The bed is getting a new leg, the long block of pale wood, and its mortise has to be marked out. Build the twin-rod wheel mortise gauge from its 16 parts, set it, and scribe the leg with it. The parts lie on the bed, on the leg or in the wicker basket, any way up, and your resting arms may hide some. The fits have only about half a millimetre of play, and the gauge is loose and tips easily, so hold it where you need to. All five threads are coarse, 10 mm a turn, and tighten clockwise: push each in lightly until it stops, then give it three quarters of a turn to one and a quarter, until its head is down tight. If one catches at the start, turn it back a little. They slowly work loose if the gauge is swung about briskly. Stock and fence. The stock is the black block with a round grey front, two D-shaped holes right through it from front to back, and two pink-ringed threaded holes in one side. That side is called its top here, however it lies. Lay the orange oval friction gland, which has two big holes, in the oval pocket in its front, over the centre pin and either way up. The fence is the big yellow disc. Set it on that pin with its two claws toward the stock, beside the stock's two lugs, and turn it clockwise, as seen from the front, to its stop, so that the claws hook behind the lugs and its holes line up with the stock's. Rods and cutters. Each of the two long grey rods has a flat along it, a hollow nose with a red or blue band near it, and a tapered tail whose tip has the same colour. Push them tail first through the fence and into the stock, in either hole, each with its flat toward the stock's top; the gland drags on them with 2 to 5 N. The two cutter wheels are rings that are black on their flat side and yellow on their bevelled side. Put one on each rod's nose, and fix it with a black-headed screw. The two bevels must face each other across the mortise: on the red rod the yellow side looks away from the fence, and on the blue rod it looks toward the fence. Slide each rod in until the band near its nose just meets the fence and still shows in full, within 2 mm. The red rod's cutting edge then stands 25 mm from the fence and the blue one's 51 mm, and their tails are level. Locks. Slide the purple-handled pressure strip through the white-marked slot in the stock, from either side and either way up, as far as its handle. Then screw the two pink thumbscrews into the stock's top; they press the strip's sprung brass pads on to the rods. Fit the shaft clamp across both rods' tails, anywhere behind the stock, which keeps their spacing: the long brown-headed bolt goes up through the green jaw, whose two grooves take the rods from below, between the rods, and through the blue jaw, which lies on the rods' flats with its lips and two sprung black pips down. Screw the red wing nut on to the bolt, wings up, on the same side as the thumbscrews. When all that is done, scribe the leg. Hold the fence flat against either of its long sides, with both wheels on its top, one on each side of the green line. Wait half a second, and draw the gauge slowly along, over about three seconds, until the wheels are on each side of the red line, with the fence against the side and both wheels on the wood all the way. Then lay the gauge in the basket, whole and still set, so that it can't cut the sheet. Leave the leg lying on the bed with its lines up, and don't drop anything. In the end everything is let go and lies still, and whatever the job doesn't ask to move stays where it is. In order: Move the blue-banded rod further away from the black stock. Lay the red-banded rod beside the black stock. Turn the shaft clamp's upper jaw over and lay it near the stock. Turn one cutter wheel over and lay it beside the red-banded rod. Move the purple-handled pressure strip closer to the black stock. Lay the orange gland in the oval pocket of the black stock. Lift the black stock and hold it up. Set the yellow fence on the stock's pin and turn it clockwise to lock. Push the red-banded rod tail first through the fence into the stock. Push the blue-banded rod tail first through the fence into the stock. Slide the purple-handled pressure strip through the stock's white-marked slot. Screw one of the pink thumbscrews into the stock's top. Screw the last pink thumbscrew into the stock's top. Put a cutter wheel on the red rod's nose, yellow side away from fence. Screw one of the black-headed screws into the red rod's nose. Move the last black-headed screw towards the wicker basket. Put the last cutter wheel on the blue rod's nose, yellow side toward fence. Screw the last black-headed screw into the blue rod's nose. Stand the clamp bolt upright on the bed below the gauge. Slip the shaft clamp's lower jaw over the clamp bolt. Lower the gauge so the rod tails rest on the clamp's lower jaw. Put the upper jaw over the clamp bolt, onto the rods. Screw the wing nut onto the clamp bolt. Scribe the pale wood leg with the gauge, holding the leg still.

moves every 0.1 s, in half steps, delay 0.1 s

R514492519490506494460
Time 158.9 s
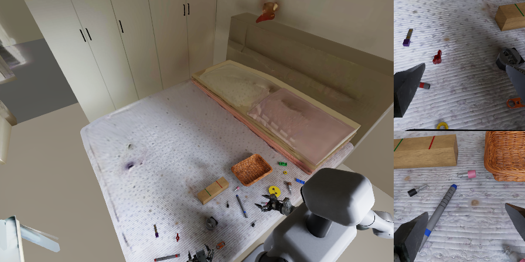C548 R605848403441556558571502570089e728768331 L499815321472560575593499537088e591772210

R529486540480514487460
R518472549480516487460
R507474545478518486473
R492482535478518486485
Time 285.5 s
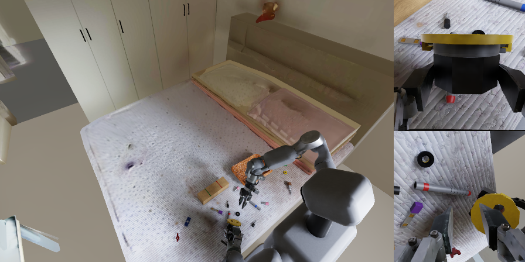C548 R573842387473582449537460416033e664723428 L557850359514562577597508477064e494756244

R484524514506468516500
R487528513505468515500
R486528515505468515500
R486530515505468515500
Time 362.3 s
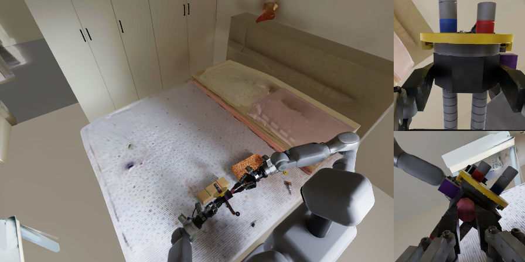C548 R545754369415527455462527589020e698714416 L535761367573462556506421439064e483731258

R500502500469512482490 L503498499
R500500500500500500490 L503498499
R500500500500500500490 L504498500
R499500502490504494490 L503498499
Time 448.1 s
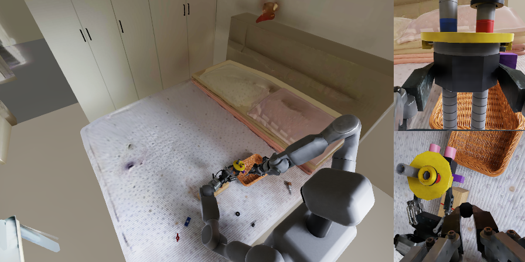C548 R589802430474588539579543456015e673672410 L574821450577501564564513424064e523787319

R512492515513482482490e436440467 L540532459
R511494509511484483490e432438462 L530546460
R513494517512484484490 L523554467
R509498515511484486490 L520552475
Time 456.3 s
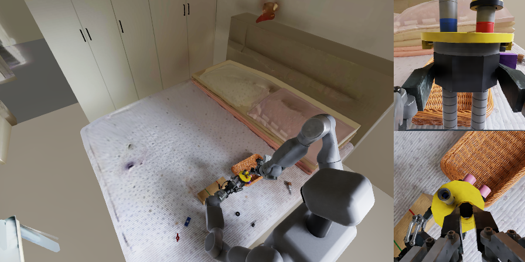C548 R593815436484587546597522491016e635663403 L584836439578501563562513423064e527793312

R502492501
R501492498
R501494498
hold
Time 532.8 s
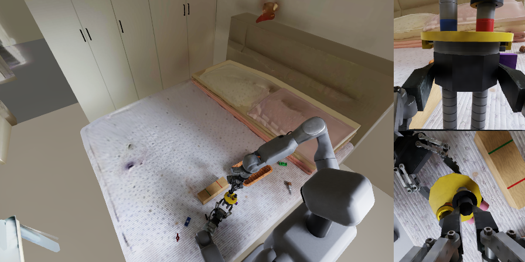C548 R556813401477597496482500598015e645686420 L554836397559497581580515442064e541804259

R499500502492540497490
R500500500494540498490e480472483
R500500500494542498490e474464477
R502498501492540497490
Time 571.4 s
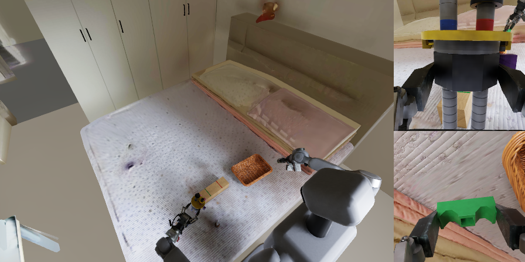C548 R668846482496587550400500491061e727752378 L500821383560498580580515441064e511788262

R449456461500482500490e514426519
R451458462501480498490 Le490490494
R447464457500480500490 Le490488494
R446462459502480501490e508464503
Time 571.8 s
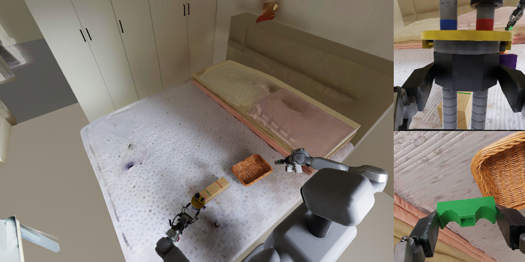C548 R658838474490587548402500479061e730742380 L500820383559497580580515442064e510787261

R446462459502482501490e506458506
R445466456500480500490
R445466456500480500490
R444466458502480501490e501476506
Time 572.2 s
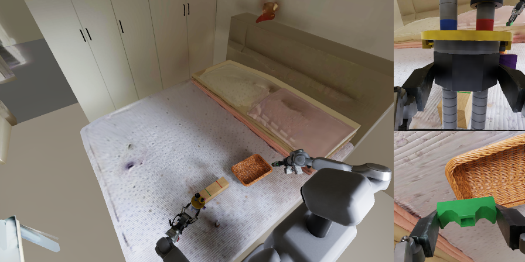C548 R648832465483587547406500466061e731737380 L500820383559497580580515441064e510786261

R442468456502480501490e500468512
R444470453500478500490
R444472453500478500490
R441472455502480501490e494476517
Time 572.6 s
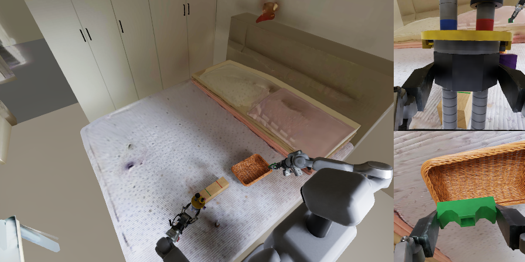C548 R638826456477587544412500453061e731733381 L500821383559497580580515441064e509786261

R441472455499480502490e491470522
R441476451500478500490
R442478454502478501490
R441478451500478500490
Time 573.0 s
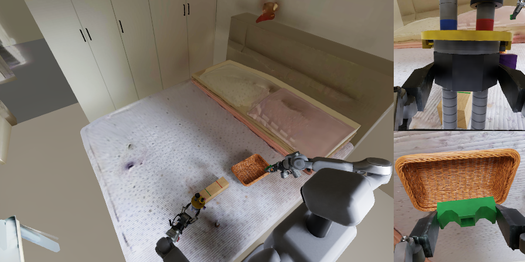C548 R626821448470587540419499441061e730729384 L500820383559497580580515441064e509786261

R443480452500478500490 Le493492496
R439480454502478501490 Le493492496
R447484460502482501490
R447486457502480501490
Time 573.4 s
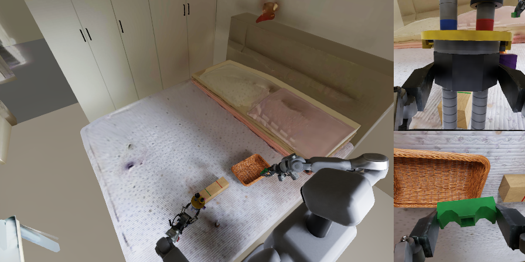C548 R616818438465587535428499430061e726726390 L500820383559497580580515442064e509785261

R442488454500478500490
R456490465500484500490
R460492465500484500490
R453494458500482500490
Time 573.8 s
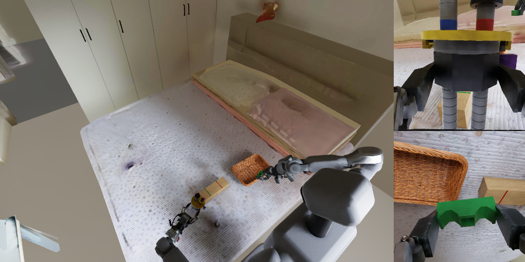C548 R606817431461587531437499422061e721721397 L500821383559497580580515441064e509785261

R444496450500480500490
R443498448500478500490e457490542
R461500464500484500490e475504524
R460502463499484502490
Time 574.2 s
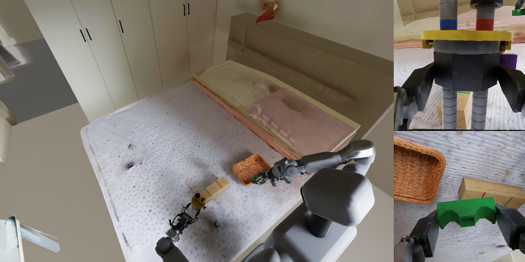C548 R596816423457587526448499415061e713717405 L500821383559497580580515441064e509785261

R449502454500480500490
R450500459502482501490
R451502457502482501490
R447506452500480500490
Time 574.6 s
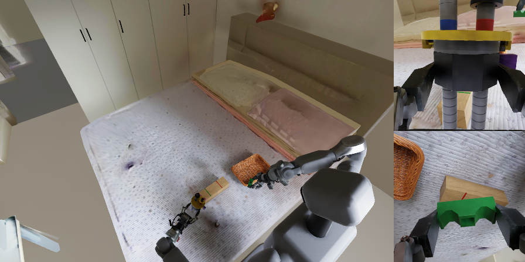C548 R588817416454586521457499410061e706715411 L500821383559497580580515441064e509785261

R442508449500478500490
R443510452500478500490
R443512452500478500490
R443512455502478501490
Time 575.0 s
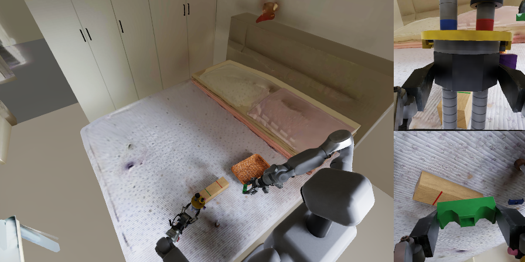C548 R576819405452587513472499404061e691713419 L500820383559497580580515442064e509785261

R444516453501478503490
R444518450499480502490
R446518454500480500490
R444520453500480500490e430522517
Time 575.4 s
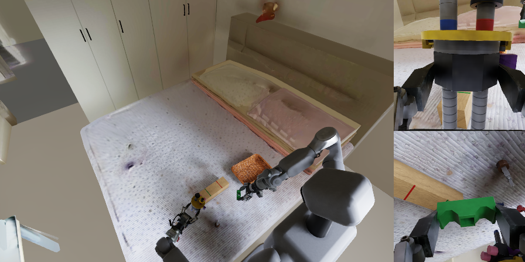C548 R566823396450586506486499401061e676713425 L500820383559497580580515442064e509785261

R443522455500480500490e431528516
R447524452500480500490
R448526455500480500490
R448530455500480500490
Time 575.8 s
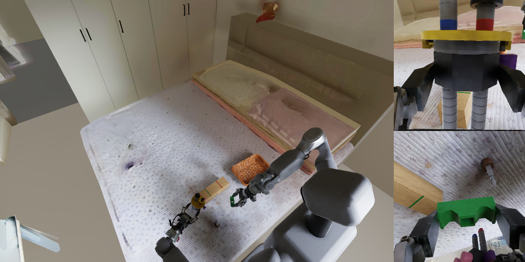C548 R555828387450586499500499400061e662717428 L500820383559497580580515442064e509785261

R448530458502482501490
R450534456499482502490
R450536456499480502490
R452538463500482500490
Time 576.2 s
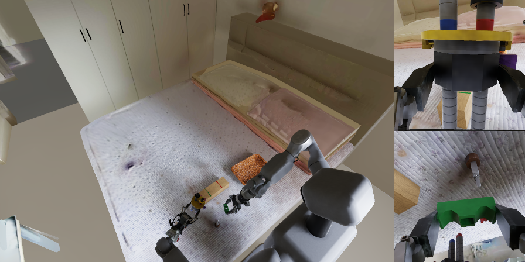C548 R545835378450586492514499401061e648722428 L500820383559497580580515442064e509785261

R461538468500486500490
R468538475502488501490e460534492
R476534478500490500490e469532492
R481526481498494499490
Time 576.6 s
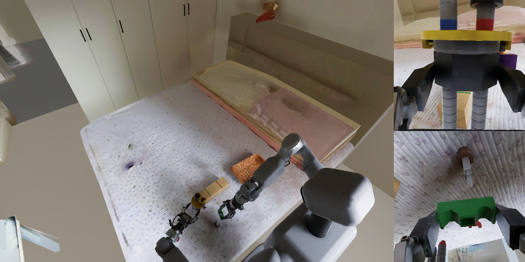C548 R538842373451586487524499403061e637727427 L500820383559497580580515442064e509785261

R483516489500496500490
R488514493
R494514494
R496514495
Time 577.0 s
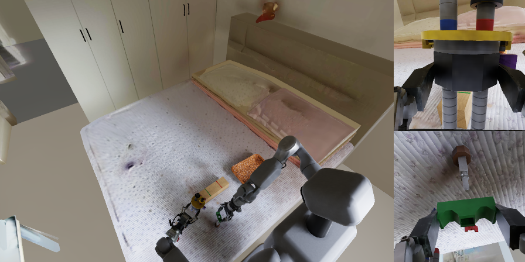C548 R535846371451586486527499404061e634730426 L500820383559497580580515442064e509785261

R498512496
R496510495
R496510495
R496510495
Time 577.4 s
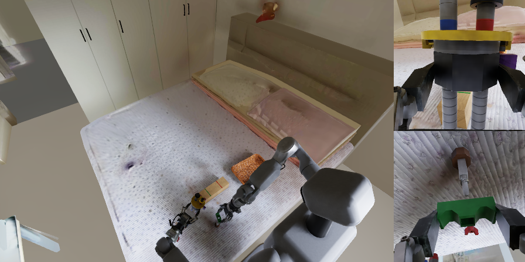C548 R535849370452586486527499404061e633732425 L500820383559497580580515442064e509785261

R498510496
R499504497
hold
hold
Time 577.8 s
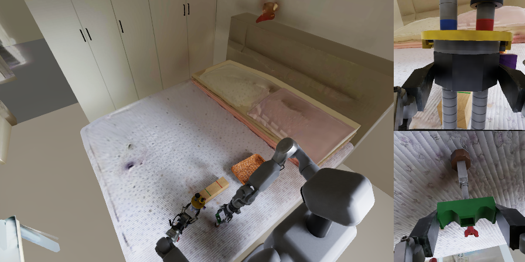C548 R535851370452586486527499404061e632733425 L500820383559497580580515442064e509785261

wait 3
R498504496500498500490
R498508496500496500490
R498514499
R502516501
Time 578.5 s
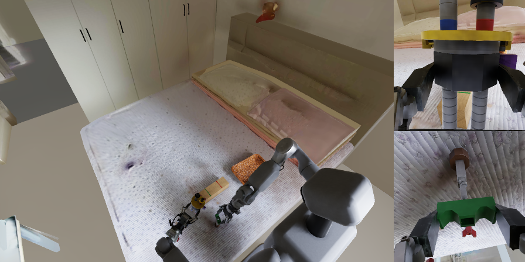C548 R534851369452586485528499404061e631733425 L500820383559497580580515442064e509785261

R503516499
R500516500
R500516500
R500516500
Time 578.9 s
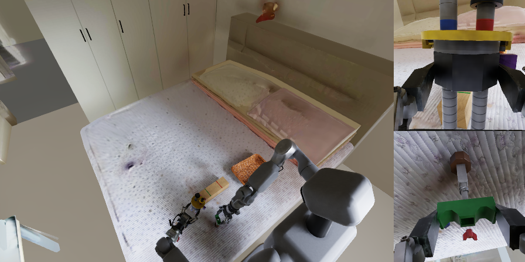C548 R534854369452586485528499404061e630735424 L500820383559497580580515442064e509785261

R503516499
R502516501
R500512500
R500506500
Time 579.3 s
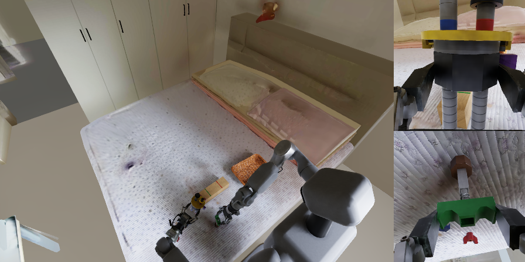C548 R534857370452586485528499404061e630736424 L500820383559497580580515442064e509785261

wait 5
R503502499
hold
hold
hold
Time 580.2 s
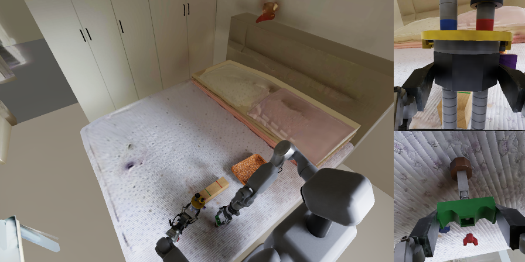C548 R534858369452586485528499404061e630737424 L500820383559497580580515442064e509785261

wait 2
R500502500
R500504500
R500506500
R499506502
R499506502
R497504501
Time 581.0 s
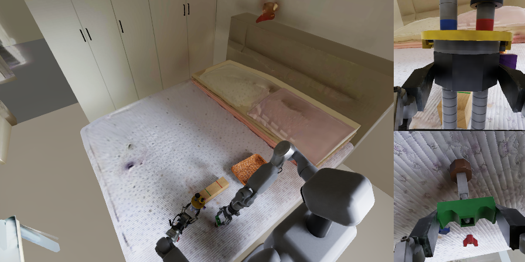C548 R535859369452586485528499404061e630738424 L500820383559497580580515442064e509785261

R498504499
R500510500
R500500500
R500500500
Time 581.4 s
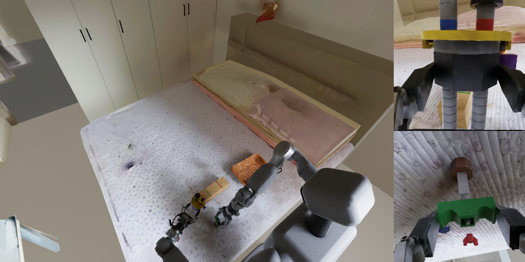C548 R534859369451586485528499404061e629738424 L500820383559497580580515442064e509785261

R500500500
hold
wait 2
R501496503
R501494503
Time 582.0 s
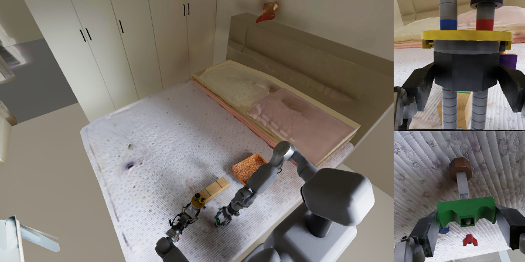C548 R534859369452586485528499404061e629738423 L500820383559497580580515442064e509785261

R500490500
R498488499
R497490501
R497494501
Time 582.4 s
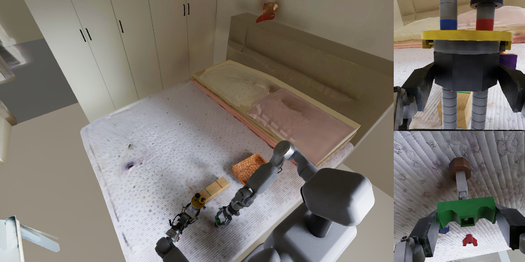C548 R534858369452586485528499404061e629737424 L500820383559497580580515442064e509785261

R499496502
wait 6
R500502500
R502504501
hold
hold
hold
hold
R502504501
R502506501
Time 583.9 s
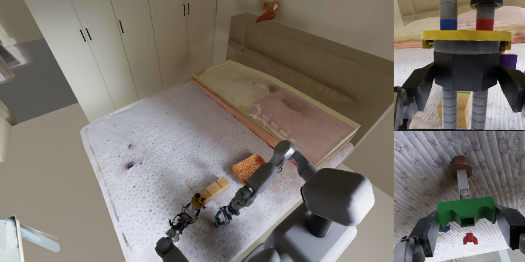C548 R534857369452586485528499404061e630737424 L500820383559497580580515442064e509785261

R502504501
hold
hold
hold
hold
R501498498
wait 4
R500502500
R500504500
R500506500
R500506500
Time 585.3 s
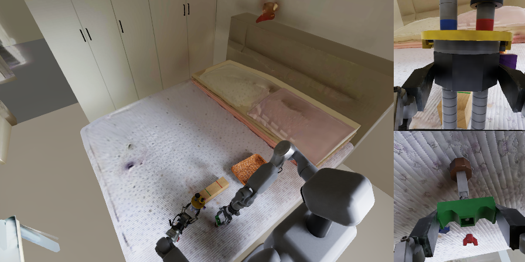C548 R534858369452586485528499404061e630737424 L500820383559497580580515442064e509785261

R498506499
R498506499
R498506499
R500506500
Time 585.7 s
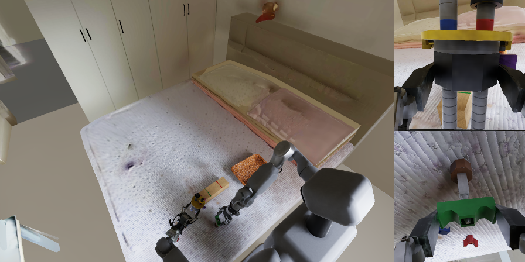C548 R534859369452586485528499404061e630738424 L500820383559497580580515442064e509785261

R500512500
R500500500
R500500500500500500490
R500500500
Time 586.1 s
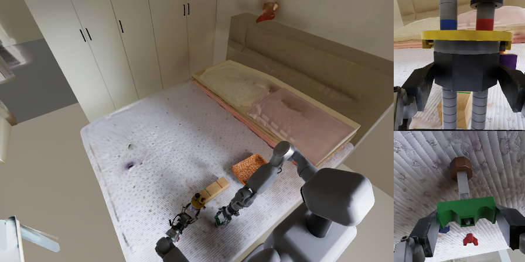C548 R534859369451586485528499404061e629738424 L500820383559497580580515442064e509785261

hold
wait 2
R500496500
R500494500
R500492500
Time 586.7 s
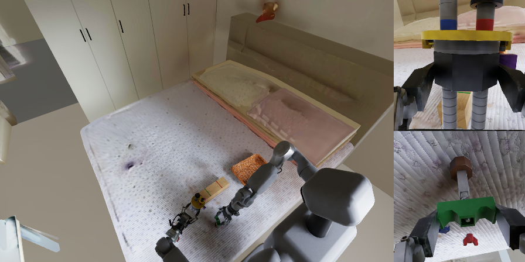C548 R534859369451586484528499404061e629738424 L500820383559497580580515442064e509785261

R499488502
R499492502
R497494501
R499496502
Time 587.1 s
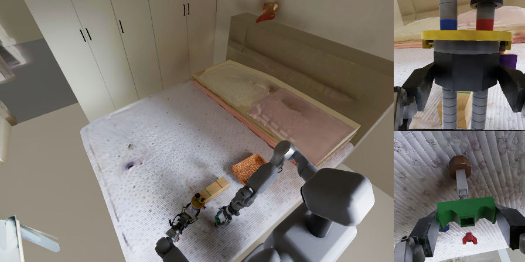C548 R534858369451586484528499404061e630737424 L500820383559497580580515442064e509785261

hold
R498498503
R497498501
hold
R499500502
R501500503
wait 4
R503502502
R506504502
R504504500
hold
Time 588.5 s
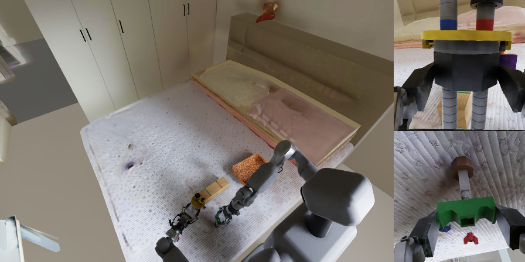C548 R534858370451586485528499404061e630737424 L500820383559497580580515442064e508785261

hold
hold
R500500496
R502502494
R502502494
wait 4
R499504497
R500504500
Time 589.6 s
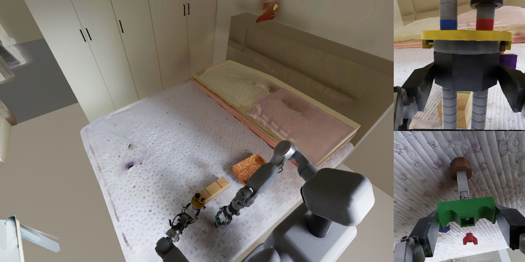C548 R535858369451586485528499404061e630737424 L500820383559497580580515442064e508785261

R501506503
R500506504
R499506502
R499506502
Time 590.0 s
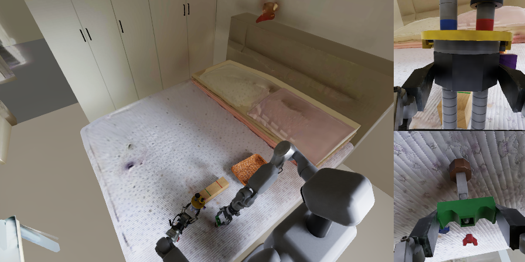C548 R535859369451586485528499404061e630738424 L500820383559497580580515442064e508785261

R499506502
R501510503
R500500500
R500500500500500500490
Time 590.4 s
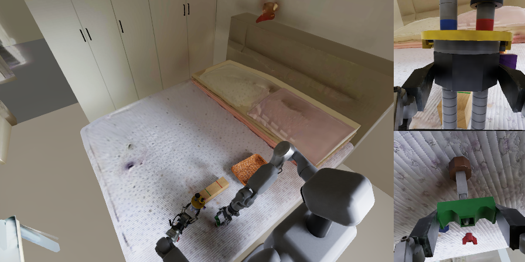C548 R534859369450585484528499404061e630738424 L500820383559497580580515442064e508785261

R500500500
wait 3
R502496501
R502494501
R501492503
R498488503
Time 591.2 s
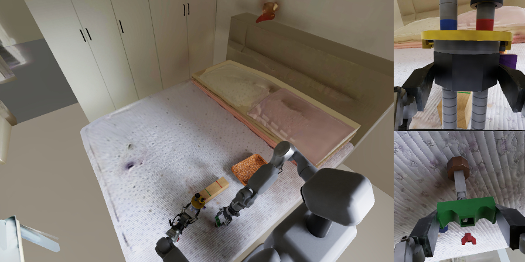C548 R534858368450585484529499404061e630738424 L500820383559497580580515442064e508785261

R498490503
R496494502
R497496505
R497496505
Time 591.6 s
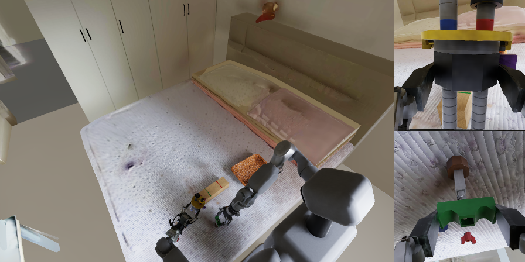C548 R534858368450585484529499404061e630737424 L500820383559497580580515442064e508785261

R497496505
R497496505
R498496503
hold
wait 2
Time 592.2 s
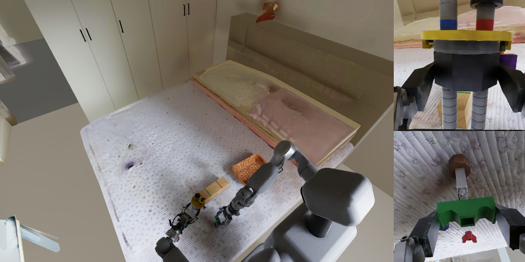C548 R534857369450585484529499404061e630737424 L500820383559497580580515442064e508785261

hold
R502502501
R502504504
R502504504
R503504502
R502502501
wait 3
R502502501
R502504501
hold
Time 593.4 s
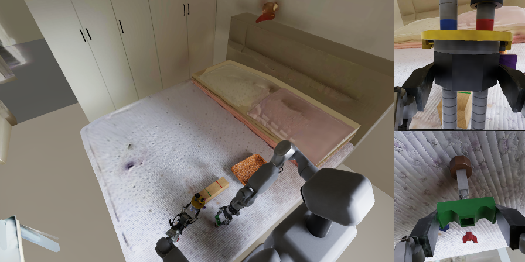C548 R534857369450585484529499404061e631737424 L500820383559497580580515442064e508785261

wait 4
R500504500
R500506500
R500506500
R499504497
R499504497
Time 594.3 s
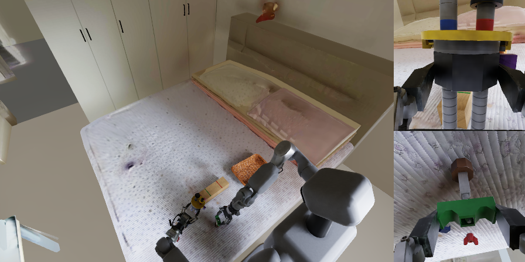C548 R535859370450585484528499404061e631738424 L500820383559497580580515442064e508785261

R499506497
R498506499
R501512498
R500500500
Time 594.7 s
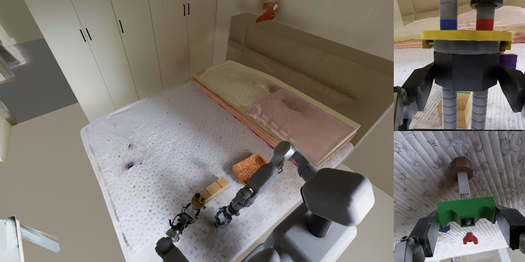C548 R534859369449585484529499404061e630738424 L500820383559497580580515442064e508785261

R500500500500500500490
R500500500
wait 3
R500496500
R500492500
R500490500
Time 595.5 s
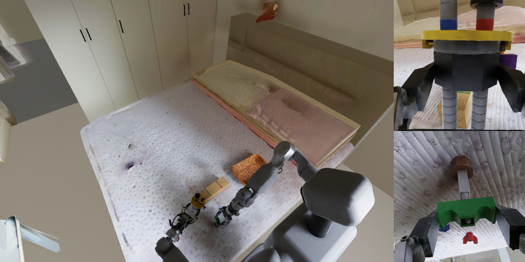C548 R534859369449585484529499404061e630738424 L500820383559497580580515442064e508785261

R499488502
R499492502
R497494501
R497496501
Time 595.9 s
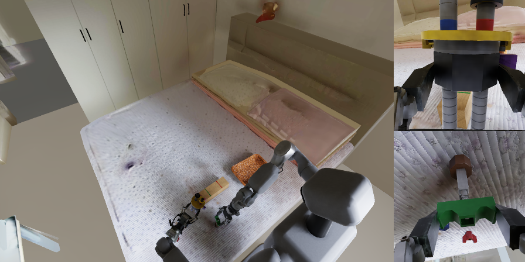C548 R534858369449585484529499404061e631738424 L500820383559497580580515442064e508785261

R497496501
R497496501
R497496501
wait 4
R504500500500502496490
R507500500501502491490
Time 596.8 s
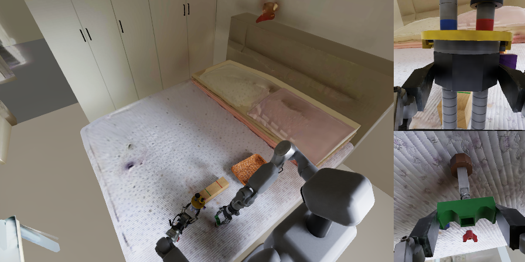C548 R534857370450585484528499404061e631737424 L500820383559497580580515442064e508785261

hold
R496500500
hold
hold
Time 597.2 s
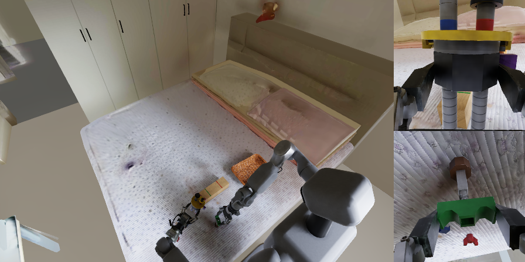C548 R534857369453587485528498404061e630737424 L500820383559497580580515442064e508785261

hold
hold
R503502499
R504502498
R504502498
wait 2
